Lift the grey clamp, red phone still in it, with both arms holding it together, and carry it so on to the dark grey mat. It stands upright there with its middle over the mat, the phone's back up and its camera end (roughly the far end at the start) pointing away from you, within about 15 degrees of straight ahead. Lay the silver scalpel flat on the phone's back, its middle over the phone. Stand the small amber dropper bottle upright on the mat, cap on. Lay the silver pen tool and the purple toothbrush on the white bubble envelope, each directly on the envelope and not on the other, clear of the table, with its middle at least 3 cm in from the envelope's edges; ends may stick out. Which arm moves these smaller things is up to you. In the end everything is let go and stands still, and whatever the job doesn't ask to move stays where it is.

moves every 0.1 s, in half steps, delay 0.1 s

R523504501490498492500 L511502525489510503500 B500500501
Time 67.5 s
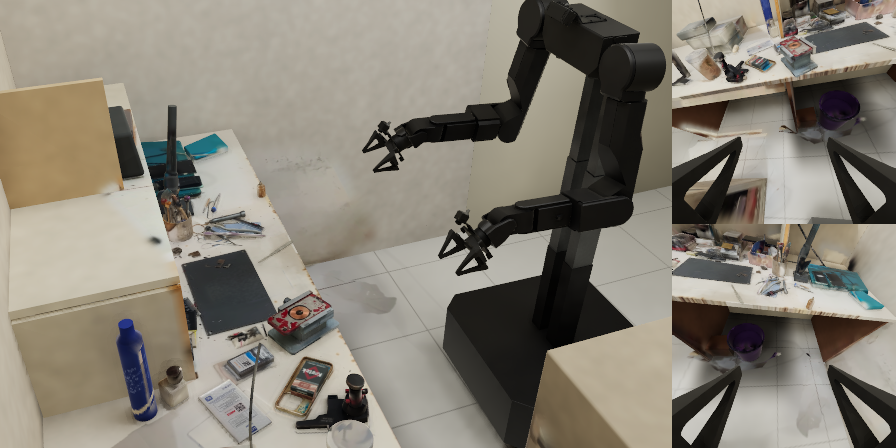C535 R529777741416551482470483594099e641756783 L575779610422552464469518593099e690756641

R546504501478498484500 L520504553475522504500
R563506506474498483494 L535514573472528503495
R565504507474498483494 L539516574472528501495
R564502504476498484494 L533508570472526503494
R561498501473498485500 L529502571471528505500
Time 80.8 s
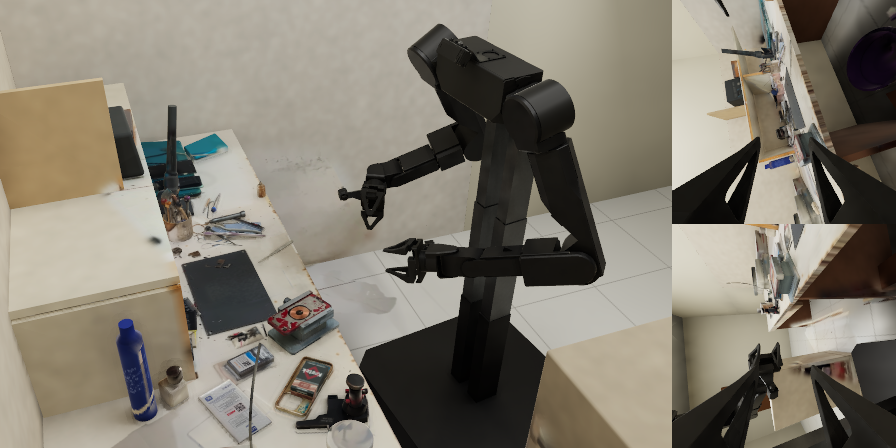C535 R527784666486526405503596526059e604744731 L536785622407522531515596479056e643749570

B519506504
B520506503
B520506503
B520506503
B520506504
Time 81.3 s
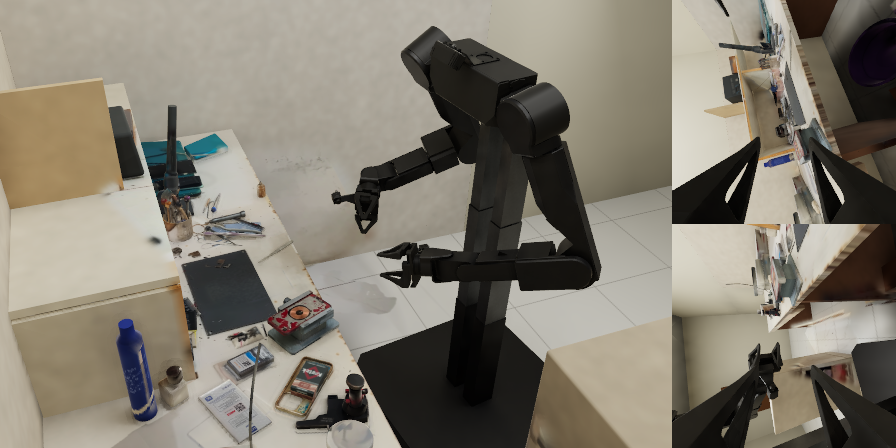C535 R523784661487526404503596526059e599744727 L531785618407522530515596479056e639749566

B520506504
B520506504
B520506503
B520507503
B519507503
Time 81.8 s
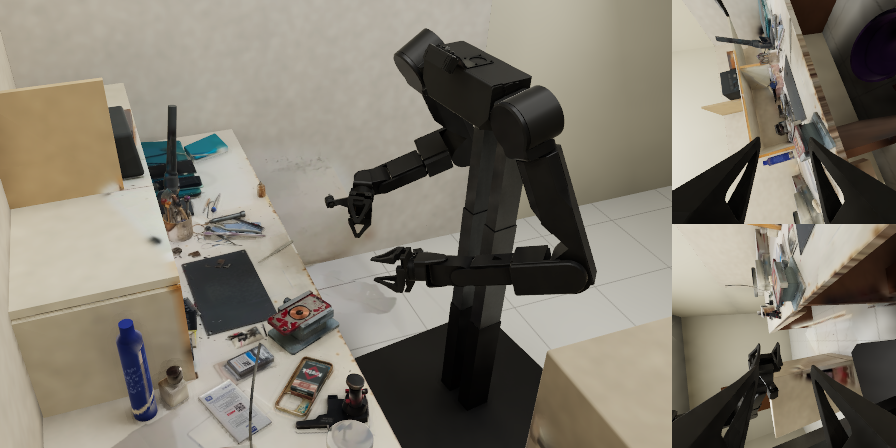C535 R518784656488526404503596526059e594744722 L527785613407522530516596479056e635749562

B519507503
B519506504
B520506504
B520506504
B520506503
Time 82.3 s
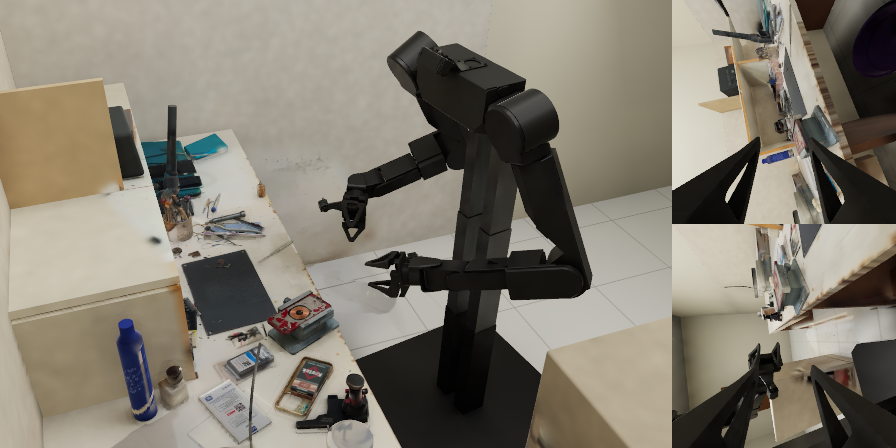C535 R514784651489526404502596526059e589744718 L523785608407522529516596479056e632749558

B520506503
B520506503
B520506504
B520507504
B520507504
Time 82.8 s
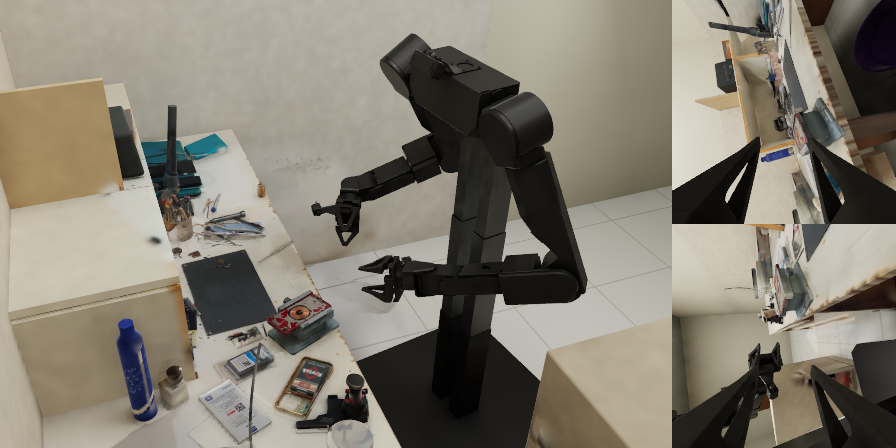C535 R509784646489526404502596526059e584744714 L519785603406522528516596479056e628749554

B520507503
B520506503
B520506503
B519506503
B519506503
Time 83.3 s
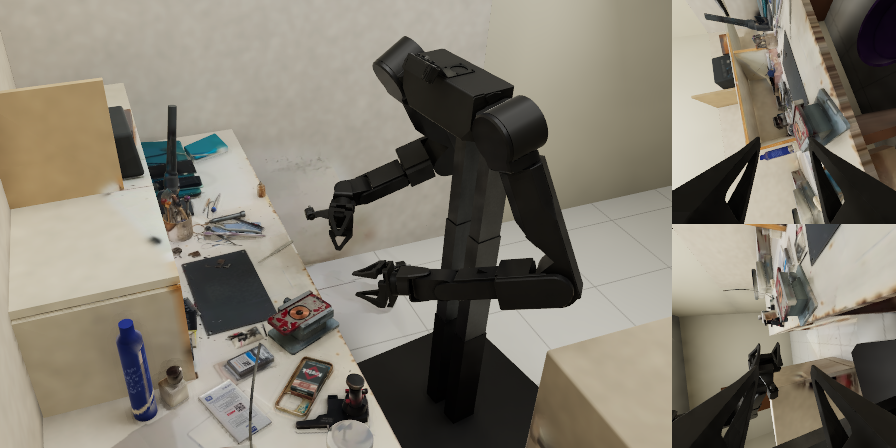C535 R505784641490526404502596526059e579744709 L515785598406522527516596479056e624749550

B519506504
B520506504
B520506504
B520506504
B520506503
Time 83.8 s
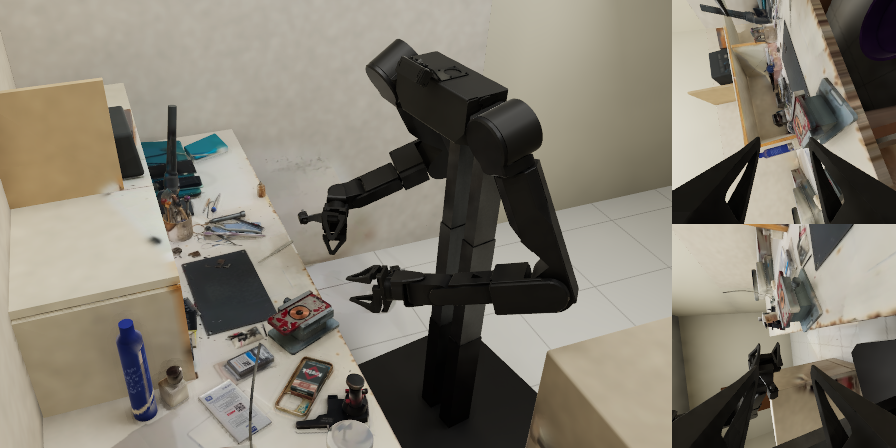C535 R500784636491526404502596526059e574744705 L511785593406522526516596479056e621749546

B520506503
B520507503
B520507503
B520507504
B520506504
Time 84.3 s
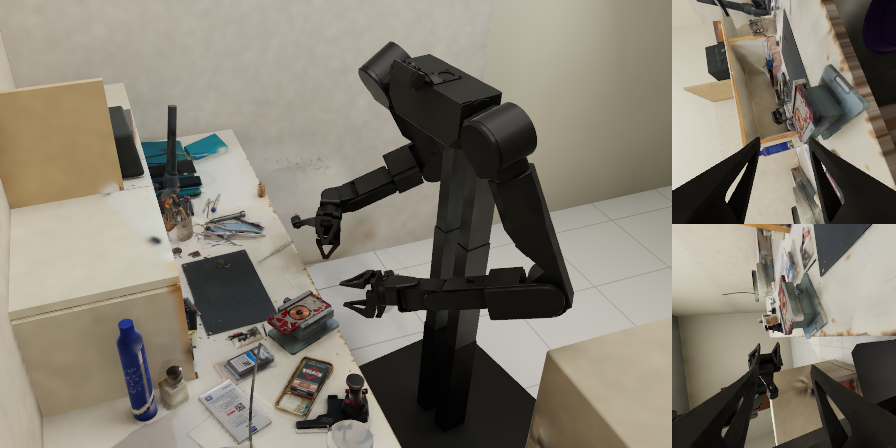C535 R496784631492526404502596526059e569744700 L507785588406522526517596479056e617749542

B520506504
B520506503
B519506503
B519506503
B519506503
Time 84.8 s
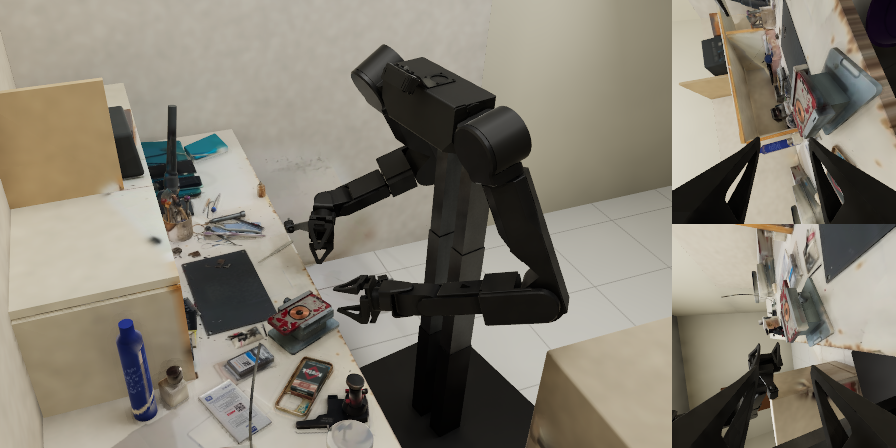C535 R492784625493526404501596526059e564744695 L503785583406522525517596480056e614749538

B520506504
B520506504
B520506504
B520507503
B515505502
